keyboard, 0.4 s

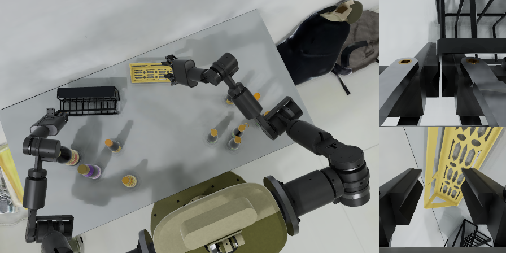R -88 1407 491, -49 80 36, 20 50 -84, 39. L -512 1454 321, -2 87 50, 100 0 5, 2. Camera 1503, 0 98 18, 100 0 0

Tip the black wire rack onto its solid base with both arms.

R> a1 r8 s3 L> a1 r12 x2
